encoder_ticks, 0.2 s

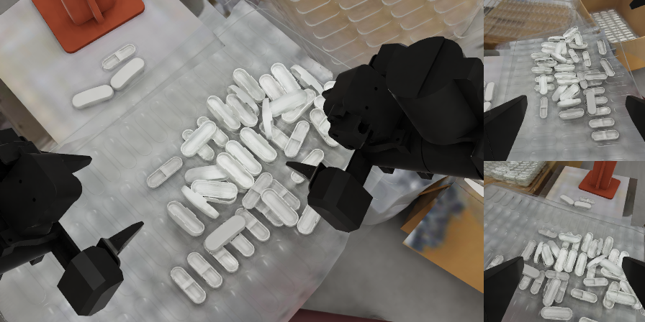R joints 0 70 73 -45 -1 -1, 216 -124 277, 46 60 -66, 80 -60 1, 86. L joints -1 69 74 -45 1 1, 180 101 286, 39 -66 -64, -86 -51 -1, 86. Camera 7 -19 829, 32 -4 -95, -17 -99 -2
2049,2841,2881,1538,2038,2034,86,2042,2833,2887,1541,2054,2059,86

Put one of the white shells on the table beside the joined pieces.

2049,2841,2881,1538,2038,2034,86,2044,2842,2892,1536,2056,2059,86
